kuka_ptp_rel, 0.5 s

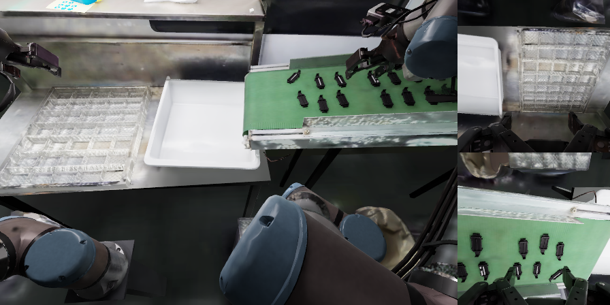R joints 48 -126 111 -96 -72 -39, 376 -400 408, 47 0 -88, -1 100 -1, 74. L joints 73 -127 113 -103 -81 -16, 372 419 417, 50 2 -87, -3 100 0, 88. Camera -112 -1 749, 58 -6 -81, -6 -100 3

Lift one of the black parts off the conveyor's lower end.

R: PTP_REL {A1 25.56, A2 15.81, A3 -0.91, A4 -10.21, A5 -18.74, A6 18.75}
R: GRIP(48.4)
